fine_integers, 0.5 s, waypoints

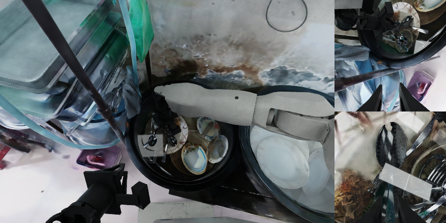R 492 50 785, -18 -8 -98, -45 90 1, 19. L 251 174 1054, 66 -25 -71, -75 -11 -66, 21. Base. Head -3 60. Camera 166 58 1511, 49 -2 -87, -3 -100 0
49156,4971,78454,6753,-28642,564,1908,25126,17423,105360,-18896,18557,-9996,2097,0,0,0,-504,10489

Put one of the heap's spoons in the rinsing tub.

48947,4968,77391,6762,-28634,636,1862,25131,17423,105416,-18903,18561,-9994,2172,-19,-21,-12,-478,10490
